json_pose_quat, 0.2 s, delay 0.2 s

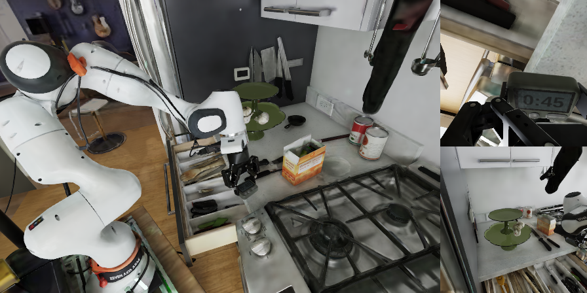R 419 -102 46, -8 -29 -95, 99 -8 -6, 72. Camera 60 -487 613, 47 66 -58, 77 -64 -10
{"arm": {"position": [0.419, -0.102, 0.046], "rotation": [0.080, 0.724, 0.672, -0.131], "gripper": 0.072}}

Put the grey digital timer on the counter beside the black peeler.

{"arm": {"position": [0.484, -0.121, 0.014], "rotation": [0.079, 0.724, 0.676, -0.116], "gripper": 0.032}}
